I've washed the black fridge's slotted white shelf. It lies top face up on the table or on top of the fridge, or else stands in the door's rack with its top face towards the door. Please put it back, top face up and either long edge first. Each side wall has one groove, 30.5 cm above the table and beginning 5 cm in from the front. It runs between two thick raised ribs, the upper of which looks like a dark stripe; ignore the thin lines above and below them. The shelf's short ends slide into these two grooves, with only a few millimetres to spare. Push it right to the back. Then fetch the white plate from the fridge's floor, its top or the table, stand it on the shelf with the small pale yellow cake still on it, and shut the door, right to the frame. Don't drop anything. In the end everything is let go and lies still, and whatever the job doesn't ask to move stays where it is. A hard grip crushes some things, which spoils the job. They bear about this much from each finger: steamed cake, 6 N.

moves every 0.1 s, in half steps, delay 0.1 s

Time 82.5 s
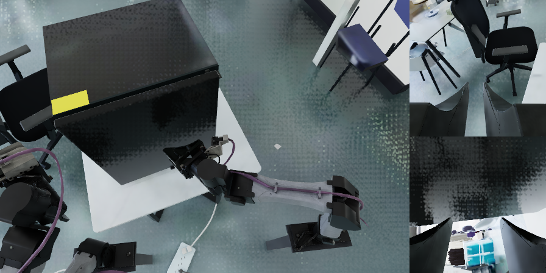C562 R474673327435518573519598492060 L382642308425498566563526573017

hold
hold
hold
hold
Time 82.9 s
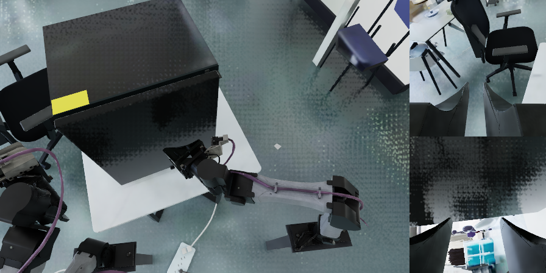C562 R474673327435518574519598492060 L382642308425498566563526573017

hold
hold
hold
hold
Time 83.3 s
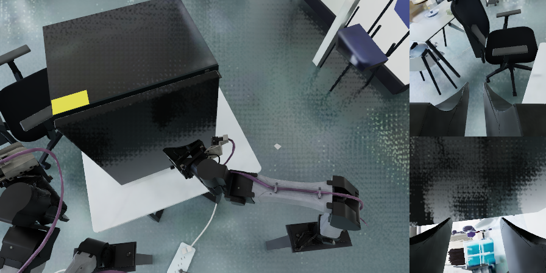C562 R474673327435518573519598492060 L382642308425498566563526573017

done
